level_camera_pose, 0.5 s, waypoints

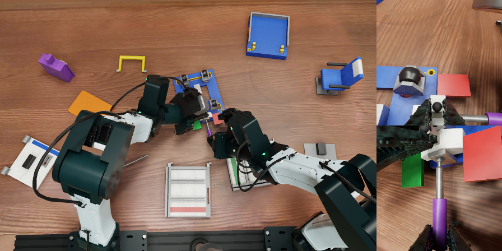R 71 869 256, -53 75 39, 85 49 20, 10. L 47 850 330, 85 49 21, 24 0 -97, 8. Camera 899, 0 95 33, 100 0 0
R518717314447575539585549520010 L512712332585549521524500403008

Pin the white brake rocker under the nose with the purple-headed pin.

R518717315447576539585549520000 L512712333585549521524500403000
